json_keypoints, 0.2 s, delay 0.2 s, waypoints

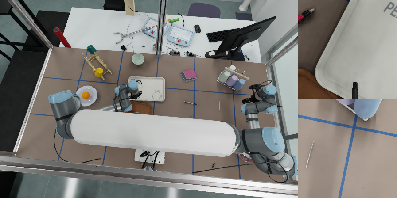R 413 -815 236, 4 -5 -100, 19 -98 5, 87. L 439 177 59, -1 0 -100, 51 -86 0, 9. Camera -146 8 1650, 35 2 -94, 8 -100 1
{"right": {"points": [408.6, -809.1, 355.7, 402.6, -762.2, 233.0, 423.4, -867.5, 238.8]}, "left": {"points": [439.2, 177.2, 178.7, 445.9, 164.6, 58.7, 431.1, 189.3, 58.7]}}

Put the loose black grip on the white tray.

{"left": {"points": [470.2, 193.0, 179.9, 474.0, 183.5, 59.9, 467.0, 202.5, 59.9]}}
